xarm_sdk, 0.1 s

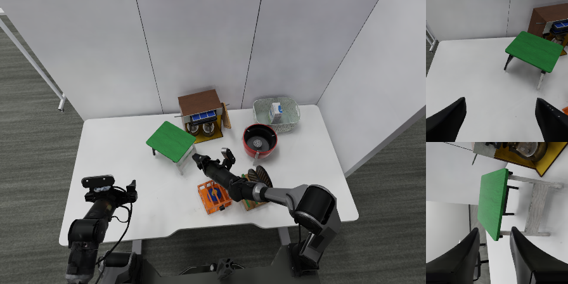R 336 48 180, 72 60 -35, -12 -39 -91, 34. L 210 294 286, 78 -5 -62, -6 -100 1, 79. Camera -97 25 1035, 51 -4 -86, -6 -100 0
right.set_servo_cartesian([335.6, 48.4, 180.2, -110.9, -12.3, -45.7])
right.set_gripper_position(287)
left.set_servo_cartesian([210.0, 294.3, 285.9, 179.3, -51.5, -2.7])
left.set_gripper_position(673)

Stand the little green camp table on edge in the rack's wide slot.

right.set_servo_cartesian([359.2, 62.5, 182.9, -103.0, -7.1, -55.4])
right.set_gripper_position(289)
left.set_gripper_position(685)
